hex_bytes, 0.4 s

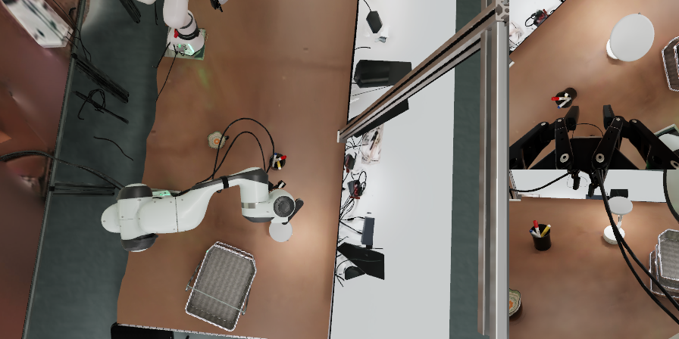R 77 1192 8, 0 100 7, -63 5 -77, 42. Camera 1531, 0 100 10, 100 0 0

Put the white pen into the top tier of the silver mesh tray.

6FC6399E08217DBABA863
